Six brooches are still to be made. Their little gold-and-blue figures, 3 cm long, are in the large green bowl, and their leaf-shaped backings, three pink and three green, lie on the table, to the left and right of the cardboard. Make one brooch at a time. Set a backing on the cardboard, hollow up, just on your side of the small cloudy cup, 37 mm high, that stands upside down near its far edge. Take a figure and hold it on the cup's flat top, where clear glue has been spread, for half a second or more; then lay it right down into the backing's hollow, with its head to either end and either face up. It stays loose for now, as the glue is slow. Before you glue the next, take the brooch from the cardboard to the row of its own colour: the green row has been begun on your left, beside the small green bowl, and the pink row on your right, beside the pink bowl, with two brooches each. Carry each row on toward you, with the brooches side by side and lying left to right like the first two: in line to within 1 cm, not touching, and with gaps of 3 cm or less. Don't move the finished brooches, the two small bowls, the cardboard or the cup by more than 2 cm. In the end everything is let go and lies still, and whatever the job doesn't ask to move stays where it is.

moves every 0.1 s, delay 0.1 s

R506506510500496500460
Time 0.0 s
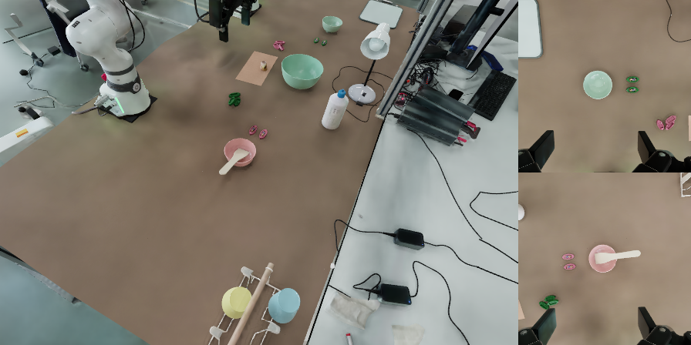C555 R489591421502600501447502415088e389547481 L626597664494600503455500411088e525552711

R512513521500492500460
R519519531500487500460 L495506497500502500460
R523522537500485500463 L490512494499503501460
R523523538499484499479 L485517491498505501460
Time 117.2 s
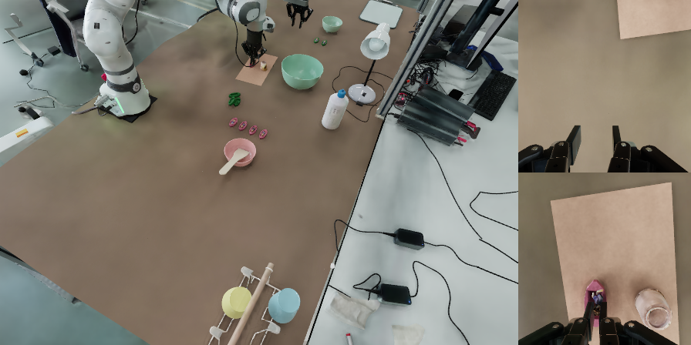C555 R505713576499600500590501457011e434575513 L561687622500600500410500544037e512550704

R498493498
R498493498
R498493498
R497493497
R497494497
R497495497
R497497498
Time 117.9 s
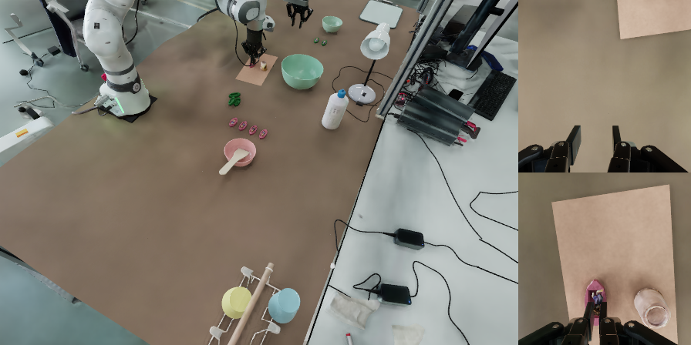C555 R505712576500600500590500457011e433574513 L561687622500600500410500544037e512550704

R498499498
hold
hold
hold
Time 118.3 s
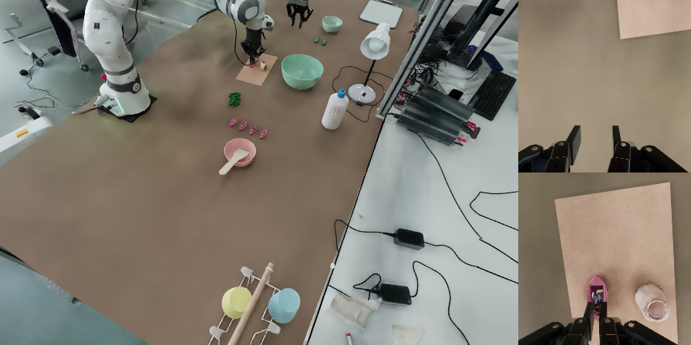C555 R504711575500600500590500457011e433573513 L561687622500600500410500544037e512550704

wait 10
R500501501500498500490
R499502501500496500490
R499502501500496500490
R499502501500496500490
R499502501500497500490
R499502501500497501490
R499503501
R499505501
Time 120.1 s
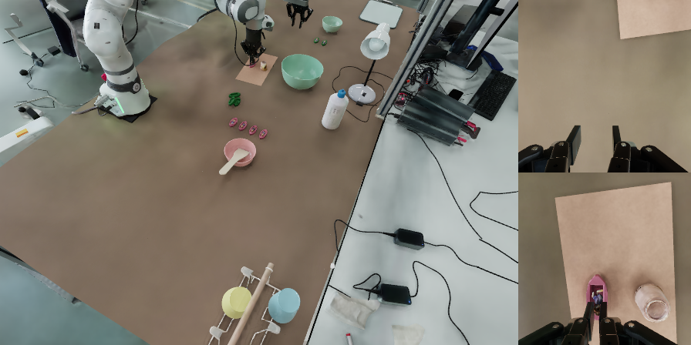C555 R504711575500600499591500459011e433573513 L561687622500600500410500544037e512550704

R499507501
R499507501
R500506501
R501503502
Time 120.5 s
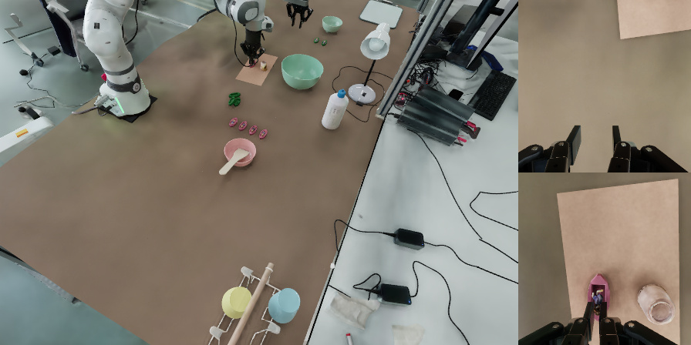C555 R503713575499600499592500460011e433574513 L561687622500600500410500544037e512550704

R502502502
R503501502
R503501502
R503501502
R502501502
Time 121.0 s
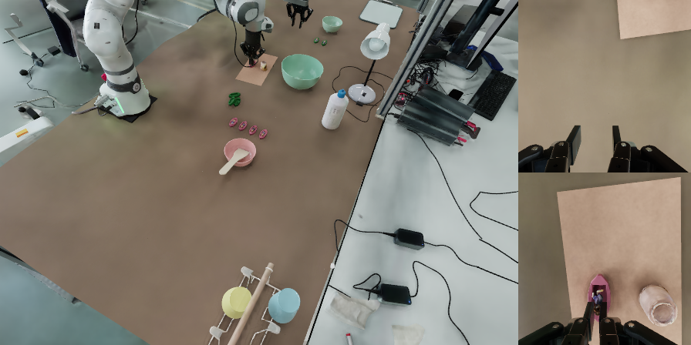C555 R503713575499600499592501460011e433574513 L561687622500600500410500544037e512550704

R502501502
R502500501
R502500501
hold
hold
